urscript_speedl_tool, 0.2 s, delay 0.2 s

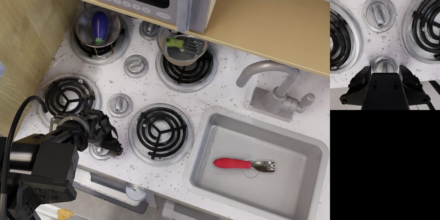R -127 797 186, 0 100 2, 90 1 -43, 54. Camera 888, 0 95 31, 100 0 0

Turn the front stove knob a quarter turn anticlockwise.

speedl(in_tool([0.001, -0.004, 0.001, 0.01, -0.02, -0.02]), a=5)
rq_move(27)
